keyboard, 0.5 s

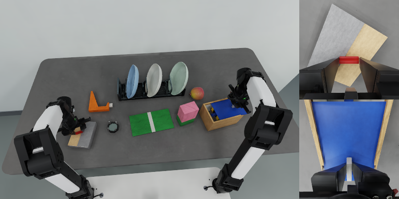R 439 771 470, 19 98 6, -27 0 96, 10. L -366 829 351, 0 100 0, -92 0 -39, 38. Camera 878, 0 83 55, 100 1 0

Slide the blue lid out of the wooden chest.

R> d76 r1 w21 x10 L> d1 k1 q44 x11
